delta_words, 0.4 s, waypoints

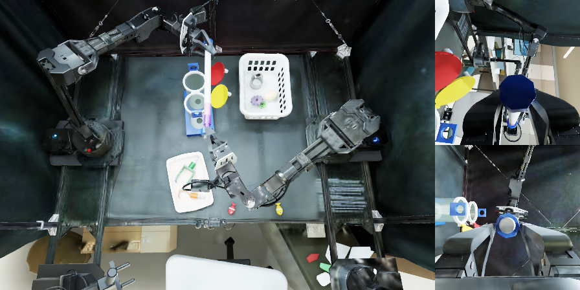R -26 678 240, -51 7 86, -3 -100 6, 34. L -18 690 506, 84 10 -54, 13 -99 3, 14. Camera 1021, 0 96 29, 100 0 0

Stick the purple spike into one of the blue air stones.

R right 2 up 17 away 21 tipnear 1 cw 2 tipleft 2 close 33 L left 2 down 3 away 25 ccw 1 close 14
